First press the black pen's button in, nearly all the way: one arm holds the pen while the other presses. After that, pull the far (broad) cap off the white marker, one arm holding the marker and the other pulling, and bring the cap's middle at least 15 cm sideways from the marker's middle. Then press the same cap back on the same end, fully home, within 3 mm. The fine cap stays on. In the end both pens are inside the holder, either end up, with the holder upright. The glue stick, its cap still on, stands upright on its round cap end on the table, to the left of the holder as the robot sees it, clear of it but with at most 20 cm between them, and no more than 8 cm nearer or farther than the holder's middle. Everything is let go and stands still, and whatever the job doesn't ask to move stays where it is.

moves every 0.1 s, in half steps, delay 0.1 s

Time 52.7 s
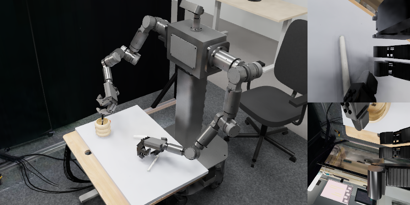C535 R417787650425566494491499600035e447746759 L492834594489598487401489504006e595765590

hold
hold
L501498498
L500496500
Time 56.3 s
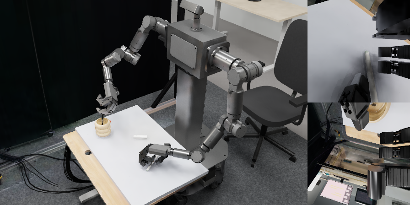C535 R417787650425566494491499600035e447746759 L498836580491598483401490492032e602767589

L498504499
hold
hold
hold
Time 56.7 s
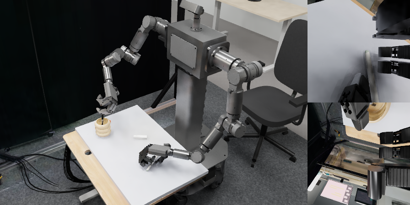C535 R417787650425566494491499600035e447746759 L498837580491598483401490492032e601767589

hold
L500502500
L500504500
L500504500
L500504500
L500506500
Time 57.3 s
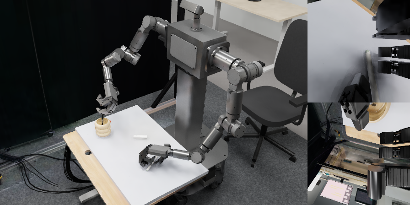C535 R417787650425566494491499600035e447746759 L498838580491598483401490492032e601767589

L500506500
L500504500
L500504500
L500504500
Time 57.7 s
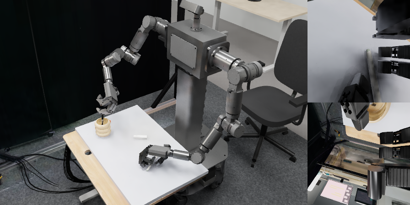C535 R417787650425566494491499600035e447746759 L498839580491598483401490492032e599766588

L500504500
L500506500
L500506500
L500504500
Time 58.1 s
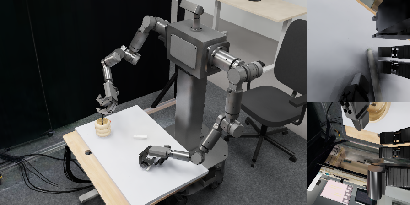C535 R417787650425566494491499600035e447746759 L498840580491598483401490492032e598766588

L500504500
L500506500
L500500500
L500500500
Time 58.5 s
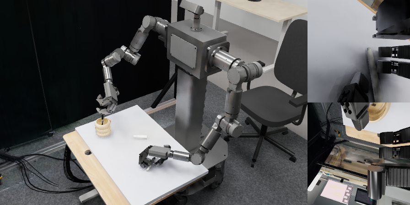C535 R417787650425566494491499600035e447746759 L498840580491598484401489492032e597766588

hold
hold
L500498500
L500494500
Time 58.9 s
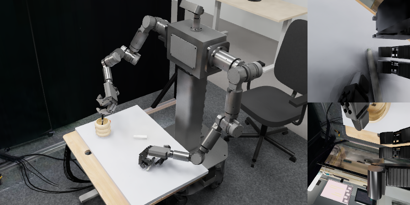C535 R417787650425566494491499600035e447746759 L497840580490598484401489492032e597766588

hold
hold
hold
hold
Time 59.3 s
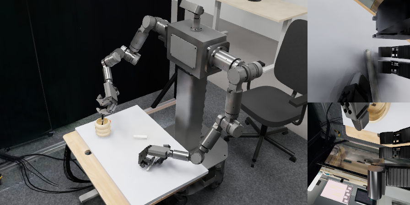C535 R417787650425566494491499600035e447746759 L497839580490598484401489492032e599766588

L523502494e521506500
L563502483e565514500
L573502485e575512500
L540502492e542506499
L508500500
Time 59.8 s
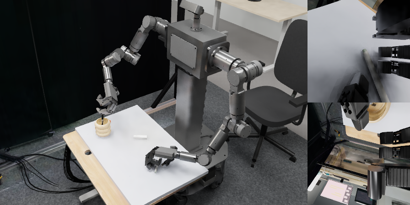C535 R417787650425566494491499600035e447746759 L508839578491598483401489492032e608768588

L500500500
hold
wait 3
L498498529500510500500e498500499
L497496578500528500500e493498496
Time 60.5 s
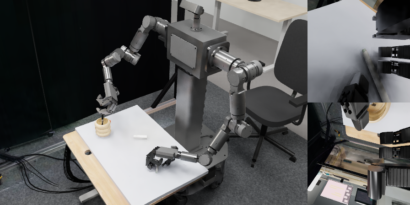C535 R417787650425566494491499600035e447746759 L508839579491598484401490493032e609768588

L498496587500530500500e491496495
L498498543500516500500e494498498
L499498510
hold
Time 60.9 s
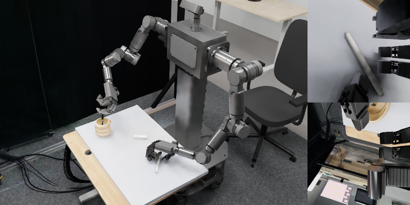C535 R417787650425566494491499600035e447746759 L508839591488598485401489508033e608767588

hold
hold
hold
L500502500
L500504500
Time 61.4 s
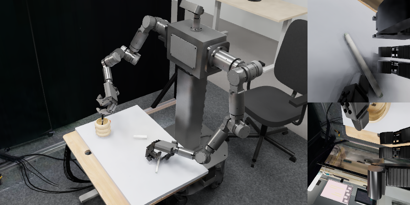C535 R417787650425566494491499600035e447746759 L507838591488598486401489508033e608767588

L500504500
L500506500
L498506499
L498504499
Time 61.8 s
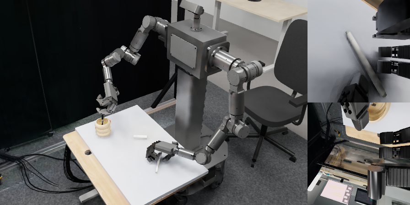C535 R417787650425566494491499600035e447746759 L508840591489598486401490508032e607767588

L500500500
hold
hold
hold
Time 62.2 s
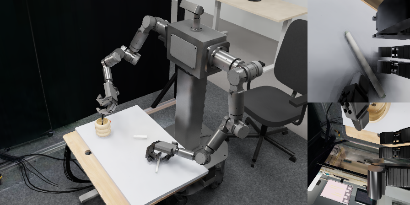C535 R417787650425566494491499600035e447746759 L507839591488598486401489508032e606767587

L500504500500500500496
L500506500
L500506500500500500493
L500504500
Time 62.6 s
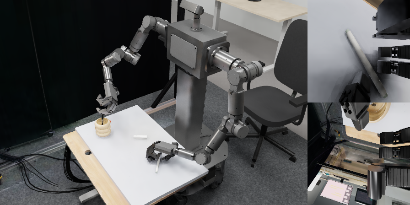C535 R417787650425566494491499600035e447746759 L508841591488598486401489508026e605767587

L500506500500500500496
L500506500
L500506500
L500504500
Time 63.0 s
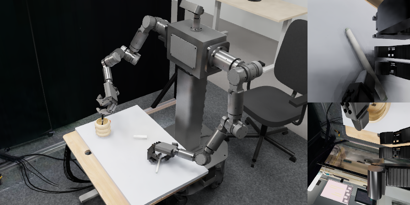C535 R417787650425566494491499600035e447746759 L508841591488598486401489508014e604767587

L500504500500500500494
L500504500500500500493
hold
L500502500501500498507
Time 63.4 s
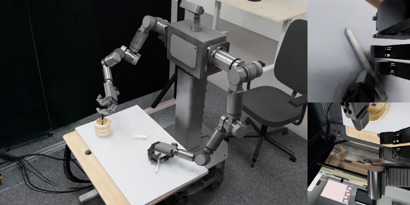C535 R417787650425566494491499600035e447746759 L507842591487598486401488508008e603767587

L500496500501500498506
L501492498500500500505
L502466501500500500505
L502438501500500500505
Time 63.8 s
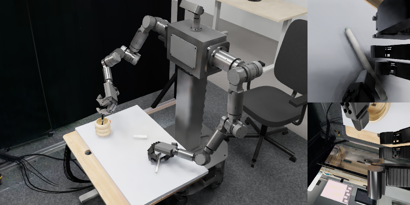C535 R417787650425566494491499600035e447746759 L507840591488598486401489508008e605767587

L504462499498500501505
L504494499
hold
hold
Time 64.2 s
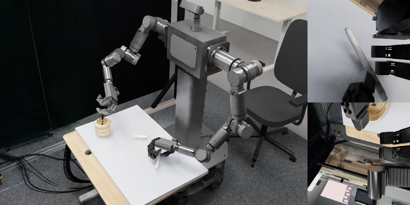C535 R417787650425566494491499600035e447746759 L507833591488598486401489508009e611768588

hold
L493496519498506501500e496500501
L476484564488522505500e485498502
L460470618474542509500e472496504
L453454657462556516500e460494508
L456442677453564526500e454490508
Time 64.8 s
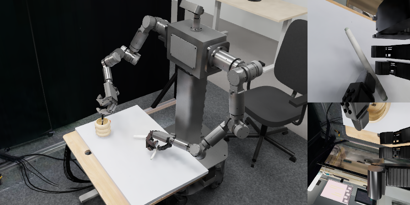C535 R417787650425566494491499600035e447746759 L502830609479595476406487531009e608767588

L467436676447566533500e451488505
L478434660448564537500e451486503
L489440634452556538500e457486504
L496450601464542533500e468490503
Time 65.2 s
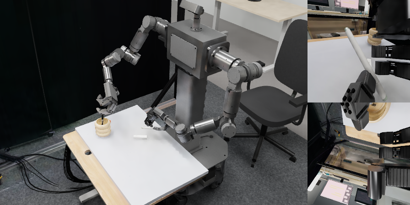C535 R417787650425566494491499600035e447746759 L496817643443573463435488575008e599765589

L500470560477524523500e481494501
L500488523492508508500e492496500
hold
hold
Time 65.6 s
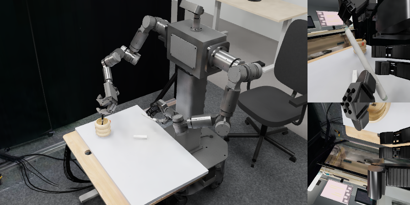C535 R417787650425566494491499600035e447747759 L496811655429560463449491585008e595764590

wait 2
R580512473504490480500e507506477
R759522436515466440500e521512425
R709512451512470451500e517510438
R738488474518462451500e523506427
